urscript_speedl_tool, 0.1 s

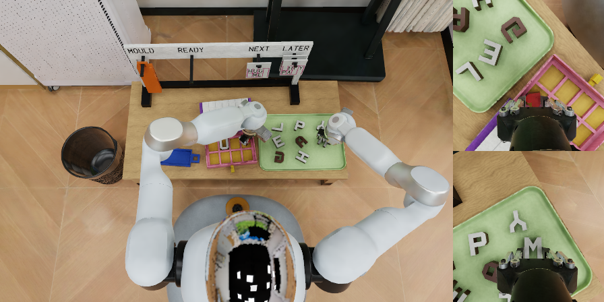R 422 1345 462, 9 98 15, 87 0 -50, 38. L 84 1339 458, 0 100 2, -68 2 -73, 33. Camera 1584, -1 96 29, 100 1 0

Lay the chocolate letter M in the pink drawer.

speedl(in_tool([0.000, 0.000, 0.000, 0.00, 0.00, 0.00]), a=5) # right
rq_move(188) # right
speedl(in_tool([0.000, 0.000, 0.000, 0.00, 0.00, 0.00]), a=5) # left
rq_move(194) # left
